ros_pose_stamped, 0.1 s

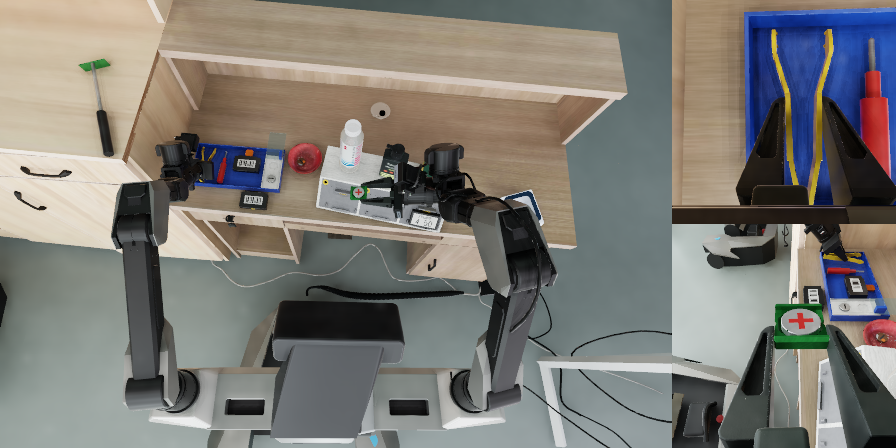R 393 -86 257, 6 97 -22, 100 -6 2, 31. L 587 357 30, 71 -7 -71, -11 -99 0, 21. Camera 54 -10 1018, 33 -1 -94, 0 -100 1
right_pose: {position: {x: 0.3926, y: -0.0857, z: 0.2567}, orientation: {x: -0.565, y: -0.540, z: -0.458, w: 0.424}}
right_gripper: {position: 0.0306}
left_pose: {position: {x: 0.5872, y: 0.3572, z: 0.0297}, orientation: {x: 0.922, y: -0.050, z: 0.383, w: 0.019}}
left_gripper: {position: 0.0211}

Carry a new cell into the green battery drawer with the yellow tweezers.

right_pose: {position: {x: 0.3921, y: -0.0874, z: 0.2577}, orientation: {x: -0.566, y: -0.538, z: -0.457, w: 0.425}}
right_gripper: {position: 0.0000}
left_pose: {position: {x: 0.5890, y: 0.3572, z: 0.0246}, orientation: {x: 0.920, y: -0.047, z: 0.388, w: 0.020}}
left_gripper: {position: 0.0210}
